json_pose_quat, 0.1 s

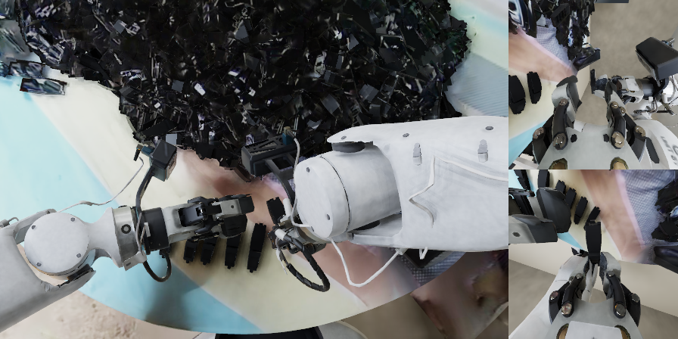R 298 -41 154, -6 20 -98, 24 -95 -21, 18. L 349 23 153, 13 -97 -21, 6 -20 98, 44. Camera 226 22 863, 24 -3 -97, -13 -99 0
{"right": {"position": [0.298, -0.041, 0.154], "rotation": [0.104, -0.987, -0.125, 0.018], "gripper": 0.018}, "left": {"position": [0.349, 0.023, 0.153], "rotation": [0.628, 0.774, 0.067, 0.031], "gripper": 0.044}}

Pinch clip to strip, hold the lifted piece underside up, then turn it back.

{"right": {"position": [0.299, -0.041, 0.154], "rotation": [0.104, -0.987, -0.124, 0.018], "gripper": 0.000}, "left": {"position": [0.351, 0.015, 0.152], "rotation": [0.628, 0.775, 0.066, 0.031]}}
